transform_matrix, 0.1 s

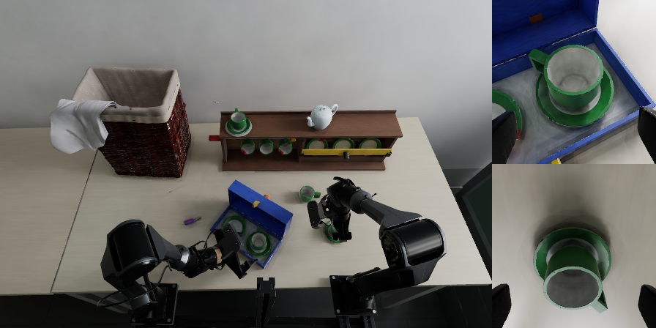R 205 -283 77, 0 -17 -98, 100 -5 1, 97. L 142 23 57, 36 -66 -66, -88 -48 0, 93. Camera -158 4 998, 55 0 -83, -3 -100 -3
right matrix: 0.051 0.999 0.003 0.205 0.983 -0.050 -0.175 -0.283 -0.174 0.011 -0.985 0.077; gripper: 0.097
left matrix: 0.313 -0.878 0.363 0.142 -0.576 -0.479 -0.663 0.023 0.755 -0.001 -0.655 0.057; gripper: 0.093

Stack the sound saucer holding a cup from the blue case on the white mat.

right matrix: 0.051 0.999 0.002 0.206 0.983 -0.049 -0.175 -0.283 -0.175 0.011 -0.984 0.078; gripper: 0.098
left matrix: 0.315 -0.872 0.375 0.157 -0.565 -0.490 -0.664 0.004 0.763 -0.003 -0.647 0.040
